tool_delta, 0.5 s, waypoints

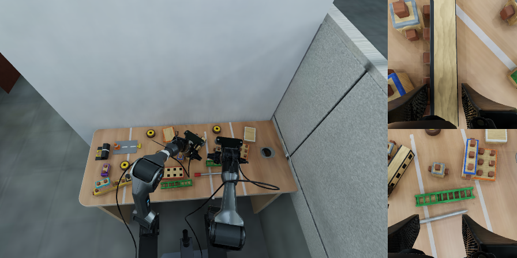R 147 857 409, 6 92 39, 99 0 -16, 52. L -11 992 509, 21 94 27, 80 -1 -60, 43. Camera 1026, 0 83 56, 100 0 0

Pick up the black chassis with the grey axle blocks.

R500500500500500500501 L500500500500500500457
